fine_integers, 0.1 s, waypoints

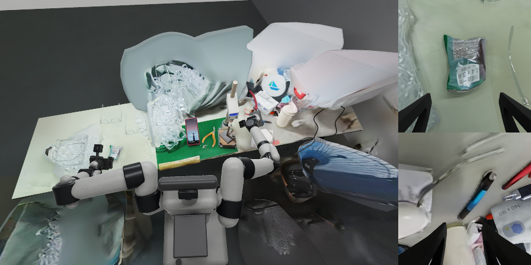R 548 -452 59, 29 -50 -81, 96 17 24, 38. L 310 490 96, 65 -6 -76, -10 -100 -1, 72. Camera -188 -24 1273, 48 -2 -88, -4 -100 0
54845,-45213,5868,16978,18846,-2492,3790,30961,49025,9640,29154,-1448,10809,7154

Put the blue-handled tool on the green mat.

57788,-44277,4494,17308,18496,-2377,3942,30988,49029,9661,29180,-1437,10688,7304
